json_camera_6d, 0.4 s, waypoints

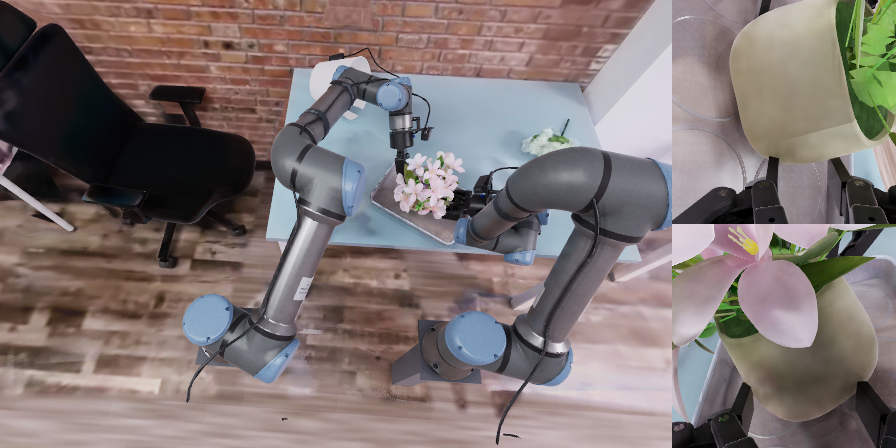R 324 -69 1170, -82 -12 56, 52 -55 65, 70. L 225 -137 1189, 11 96 27, -33 29 -90, 35. Camera 1047, 1 -46 -89
{"right": {"position": [0.324, -0.069, 1.170], "rotation": [-0.234, -0.824, -0.517, 0.521, -0.555, 0.648], "gripper": 0.070}, "left": {"position": [0.225, -0.137, 1.189], "rotation": [0.936, -0.007, -0.351, -0.334, 0.292, -0.896], "gripper": 0.035}}

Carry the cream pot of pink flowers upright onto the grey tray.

{"right": {"position": [0.325, -0.069, 1.170], "rotation": [-0.234, -0.824, -0.517, 0.522, -0.555, 0.648], "gripper": 0.070}, "left": {"position": [0.228, -0.134, 1.191], "rotation": [0.937, -0.009, -0.350, -0.333, 0.284, -0.899], "gripper": 0.034}}
